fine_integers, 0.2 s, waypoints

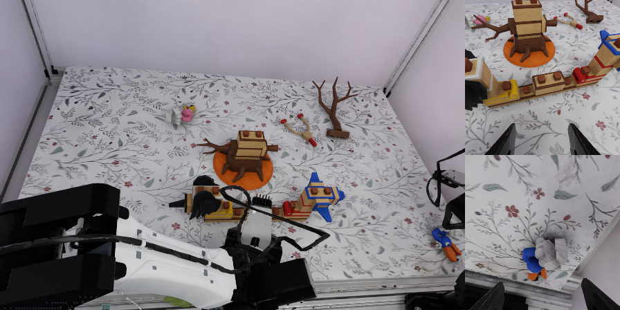R 187 -476 85, -1 -1 -100, 36 -93 1, 81. L 154 45 103, 81 -26 -53, -26 -96 6, 53. Camera -122 206 699, 62 -18 -77, -10 -98 15
18656,-47563,8476,30800,5741,-202,8134,15414,4516,10263,25786,-3053,14213,5322

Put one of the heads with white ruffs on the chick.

18711,-47690,7574,30908,5536,-124,8212,15417,4497,10275,25782,-3049,14214,5342
